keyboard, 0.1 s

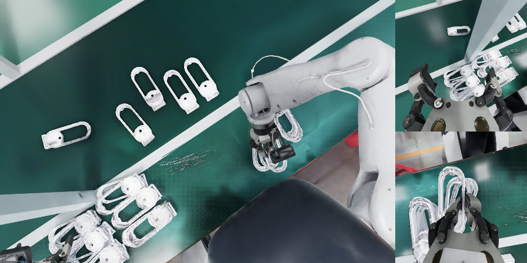R 223 1123 110, 22 80 -55, -93 0 -37, 6. L -402 953 -143, -14 59 79, 98 -3 20, 121. Camera 1196, 0 99 16, 100 0 0

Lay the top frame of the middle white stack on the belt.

R> r6 x6
